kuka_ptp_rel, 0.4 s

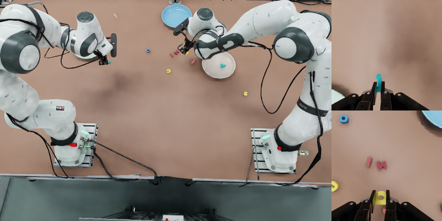R joints 25 33 17 -109 -20 154 9, 510 -59 81, 17 17 -97, 72 -69 0, 22. L joints 6 0 -24 -152 4 153 63, 412 393 105, 4 0 -100, -100 -9 -4, 12. Camera -295 28 1174, 37 2 -93, 2 -100 -1

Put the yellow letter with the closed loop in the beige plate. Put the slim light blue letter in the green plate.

R: PTP_REL {A1 -10.84, A2 -7.73, A3 2.37, A4 -13.26, A5 4.42, A6 4.01, A7 -10.45}
R: GRIP(0.0)
L: PTP_REL {A1 4.61, A2 9.70, A3 5.67, A4 12.52, A5 3.82, A6 -2.96, A7 7.38}
L: GRIP(0.4)
